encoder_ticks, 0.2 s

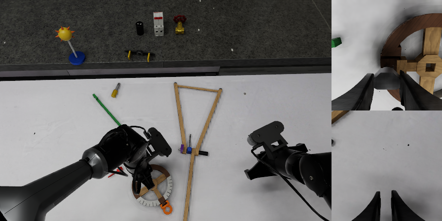R joints 6 69 -43 -2 45 -16, 259 -287 125, 42 2 -91, 36 -92 14, 8. L joints -43 112 -73 -3 55 17, 262 44 44, 4 -2 -100, -86 -51 -2, 28. Camera 91 -23 710, 48 -2 -88, -5 -100 0
2121,2837,1560,2030,2560,1860,8,1558,3319,1216,2014,2668,2239,28

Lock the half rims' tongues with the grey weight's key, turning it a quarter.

2121,2837,1560,2030,2560,1860,8,1557,3328,1221,2014,2660,2238,0
